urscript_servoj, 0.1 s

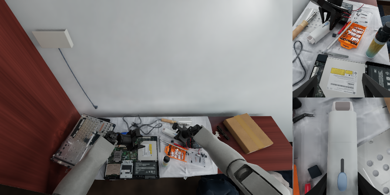R joints -26 -17 41 37 4 -5 39, 601 -159 26, 26 47 -84, 87 -49 0, 37. L joints 8 26 -30 -72 -1 -3 55, 504 82 163, 14 -82 -56, -99 -17 1, 63. Torso joints -30. Base. Camera 159 60 1010, 63 0 -78, 0 -100 0
servoj([-0.4451, -0.3044, 0.7122, 0.6412, 0.0706, -0.0947, 0.6736]) # right
rq_move(151) # right
servoj([0.1444, 0.4514, -0.5277, -1.2532, -0.0181, -0.0561, 0.9618]) # left
rq_move(78) # left
set_torso([-0.030])
set_base([0.000, 0.000, 0.0000])

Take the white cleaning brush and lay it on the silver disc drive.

servoj([-0.4269, -0.3324, 0.7122, 0.7390, 0.0700, -0.1535, 0.6858]) # right
rq_move(182) # right
rq_move(74) # left
set_base([0.000, 0.000, -0.0006])
